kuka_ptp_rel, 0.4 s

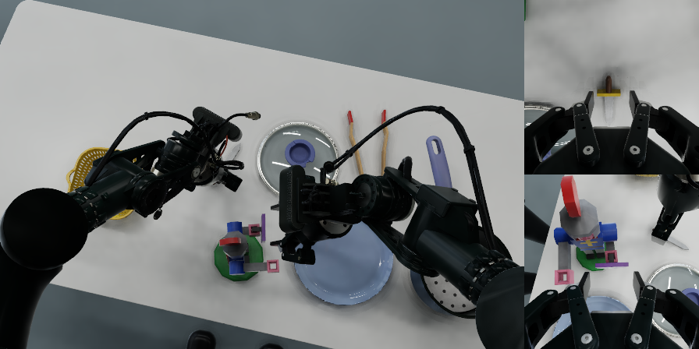R joints 98 -12 -34 71 -105 4 38, 359 -24 151, -6 48 -88, 99 16 2, 58. L joints -72 -4 19 -35 52 -36 16, 468 117 27, 22 -7 -97, 35 94 1, 51. Camera 205 -28 992, 27 5 -96, 19 -98 0

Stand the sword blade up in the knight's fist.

R: GRIP(59.3)
L: PTP_REL {A1 1.05, A2 -1.91, A3 0.60, A4 3.80, A5 0.92, A6 -0.58, A7 -1.98}
L: GRIP(52.1)
